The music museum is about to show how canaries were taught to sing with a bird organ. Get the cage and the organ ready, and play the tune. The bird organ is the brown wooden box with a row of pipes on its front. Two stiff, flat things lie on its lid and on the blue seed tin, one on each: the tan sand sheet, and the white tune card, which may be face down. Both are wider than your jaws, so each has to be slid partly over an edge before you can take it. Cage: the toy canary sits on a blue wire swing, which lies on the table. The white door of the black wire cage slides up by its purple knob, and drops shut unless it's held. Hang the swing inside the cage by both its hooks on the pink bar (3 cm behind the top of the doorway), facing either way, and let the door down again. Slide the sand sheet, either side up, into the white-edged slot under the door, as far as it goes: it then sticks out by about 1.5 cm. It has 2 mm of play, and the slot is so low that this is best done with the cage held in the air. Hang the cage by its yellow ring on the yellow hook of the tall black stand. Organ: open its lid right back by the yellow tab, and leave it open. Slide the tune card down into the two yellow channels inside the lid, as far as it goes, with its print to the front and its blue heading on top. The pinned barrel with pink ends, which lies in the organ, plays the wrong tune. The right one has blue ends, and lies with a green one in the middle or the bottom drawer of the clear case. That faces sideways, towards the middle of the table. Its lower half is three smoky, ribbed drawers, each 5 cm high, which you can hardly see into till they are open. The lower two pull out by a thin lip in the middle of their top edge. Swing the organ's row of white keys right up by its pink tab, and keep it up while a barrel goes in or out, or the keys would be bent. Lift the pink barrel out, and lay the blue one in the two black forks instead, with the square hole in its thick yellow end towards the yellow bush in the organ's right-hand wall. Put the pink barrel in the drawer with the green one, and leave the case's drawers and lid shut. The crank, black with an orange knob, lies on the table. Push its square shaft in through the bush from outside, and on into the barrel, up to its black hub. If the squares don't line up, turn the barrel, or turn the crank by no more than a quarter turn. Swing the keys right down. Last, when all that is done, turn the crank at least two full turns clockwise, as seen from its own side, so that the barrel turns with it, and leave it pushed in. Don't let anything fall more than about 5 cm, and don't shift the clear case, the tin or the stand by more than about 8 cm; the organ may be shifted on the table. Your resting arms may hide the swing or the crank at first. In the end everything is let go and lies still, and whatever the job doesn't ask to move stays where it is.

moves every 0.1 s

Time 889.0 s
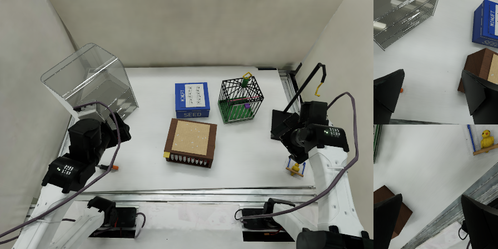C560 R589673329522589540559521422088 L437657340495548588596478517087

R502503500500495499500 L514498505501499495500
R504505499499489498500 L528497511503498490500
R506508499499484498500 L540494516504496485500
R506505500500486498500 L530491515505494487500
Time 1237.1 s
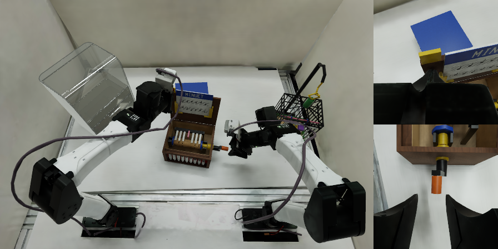C560 R540691333426566514519500598041 L487659375537538585592500460000

R483516514502503498500 L504492524504500499500
R487512512503503498500 L501493518503500499500
R493508509503502497500 L498493497501498499500
R497506506502502497500 L496494481499497500500
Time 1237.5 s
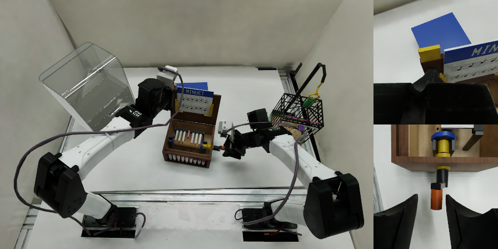C560 R536695334426566514519501598041 L487659378536538585592501461000

R500503506502501497500 L494495469497496500500
R501502506502501497500 L494498457495494500514
R501502505502501497500 L496503453494492501507
R501501506503501497500 L496509464493491501506
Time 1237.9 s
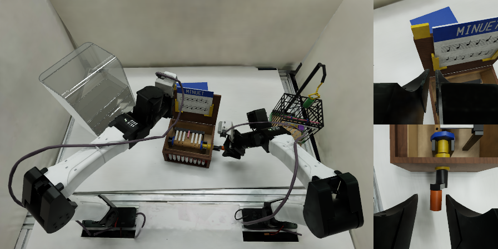C560 R536695334426566514520501598041 L487655366534540585593500463007

R501501506503501497460 L500515466492488501506
R500501505502501497460 L503517467491486501510
R500501504502501498473 L504516470492486501508
R500499502501500499486 L506518468491487501512
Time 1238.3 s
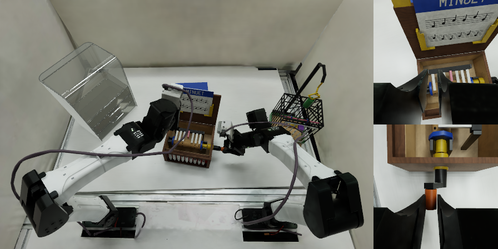C560 R536695335427567515520500598015 L491660355528547584595500469016

R500498502502499499486 L503519471491486502512
R500497502502499500486 L504519472492486502509
R500496502 L504515479494489502500
R500496502 L506510485495491501512
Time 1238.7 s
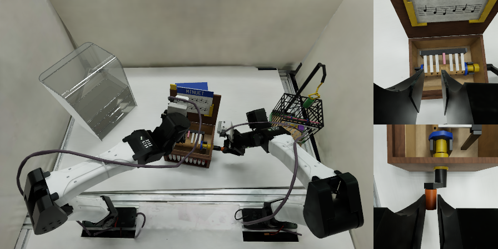C560 R536695335427567515520500598015 L493665345520554582597500476027

R500496502 L506505489497492501512
R500497502 L508501490498494500509
R500496502 L509500490498495500500
R499496502 L506501493499496500500
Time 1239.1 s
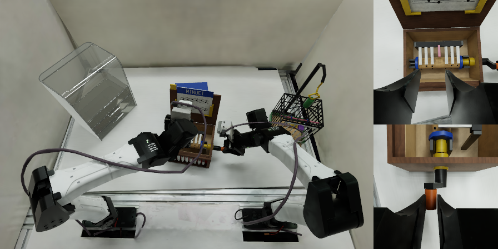C560 R536695335427567515520500598015 L496666340519556581598499478037

R500497502 L505500496499496500500
R500497502 L505501496499496500500
R500497502 L505500496499496501500
R499497502 L506500496500497501500
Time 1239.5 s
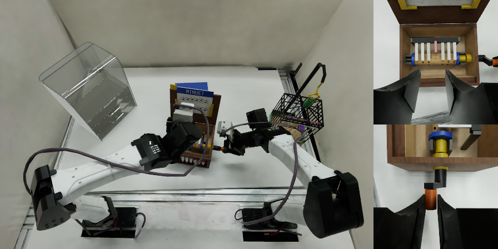C560 R536695335427567515520500598015 L498666338518557580598499479037

R499497501 L505500498500497501500
R499497501 L502500500500497501500
R499498500 L501499503500496501500
L500499504501496501500
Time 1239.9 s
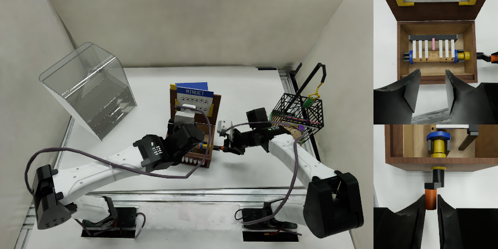C560 R536695336427567516520499598015 L499666337518558580598498479037

R499499499 L500498504501497501500
R499499499 L500499504501497501500
L500499503
L500499502
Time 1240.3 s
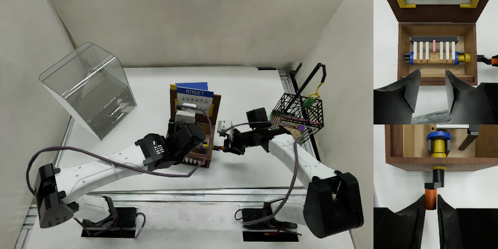C560 R536695336427567516520499598015 L499666337516557580598499481037

hold
hold
hold
hold
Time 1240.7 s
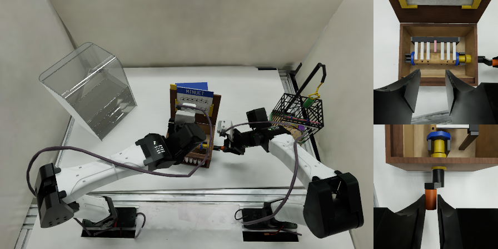C560 R536695336427567516520499598016 L498666338515557581598500482037

hold
R501494509501499501490
R502490519502499501490
R503493533504499501490
R503497544507499502490
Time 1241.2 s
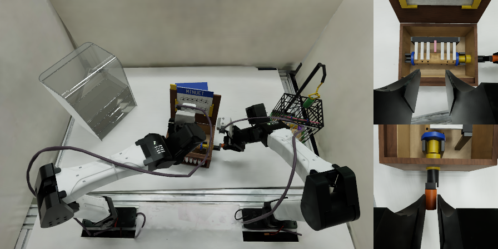C560 R537694339429569514519500598016 L498666338515557581598500482037

R504512541507500503490
R504524535506500503490
R502532527506501503490
R500537520506501503490
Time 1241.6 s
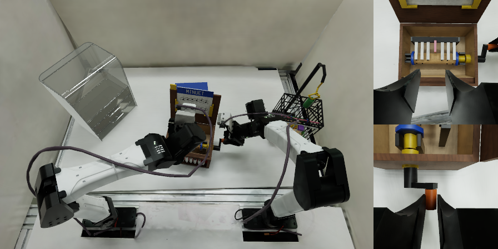C560 R538700347428568515519499598016 L498666338515557581598500482037

R496535505505501502490
R494533494504502502490
R493527481502503501490
R493524470499503501490
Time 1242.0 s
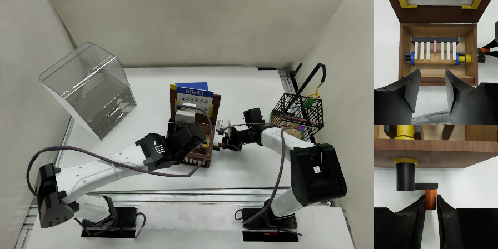C560 R538710344429568517520497598016 L498666338515557581598500482037

R493513460496503500490
R494503456494502500490
R497499466495503500490
R498491469495502501490
